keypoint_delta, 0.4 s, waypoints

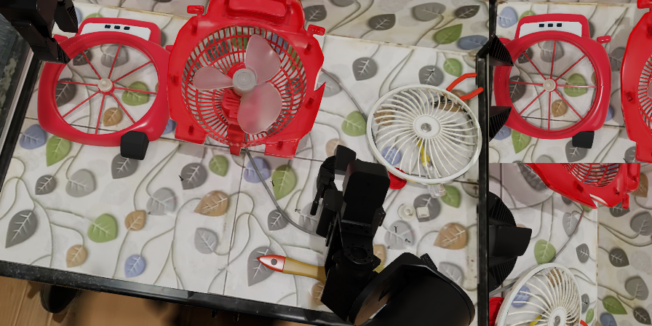R 162 727 230, 13 58 80, 99 0 -16, 33. L -273 620 394, 0 100 -1, -12 -1 -99, 46. Camera 776, 0 95 31, 100 0 0

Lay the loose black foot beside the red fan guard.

R500480498532498495467498506 L500500500500500496501500505
